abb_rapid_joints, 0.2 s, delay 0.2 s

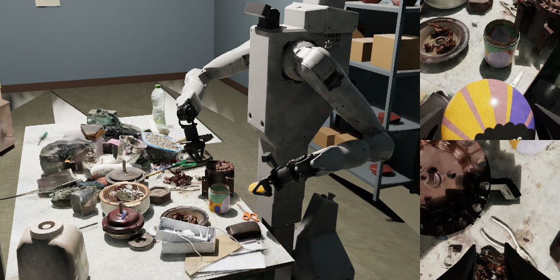R joints -49 -50 77 117 6 -31 71, 380 -63 144, -17 29 -94, 87 49 0, 28. L joints -43 10 33 -130 -6 15 76, 260 311 162, 50 -65 -57, -78 -62 1, 87. Camera 967 1698 912, -32 -88 -34, -94 34 0
T_ROB_R: MoveAbsJ [-48.6,-50.1,77.0,116.8,5.9,-31.0,70.5], vmax, fine, tool0;
T_ROB_R: g_MoveTo 28.0;
T_ROB_L: MoveAbsJ [-43.1,9.6,33.3,-129.7,-5.5,15.0,75.6], vmax, fine, tool0;
T_ROB_L: g_MoveTo 86.7;

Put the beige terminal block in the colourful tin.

T_ROB_R: MoveAbsJ [-41.1,-60.3,72.3,117.4,-2.7,-25.4,61.8], vmax, fine, tool0;
T_ROB_R: g_MoveTo 27.8;
T_ROB_L: g_MoveTo 46.0;
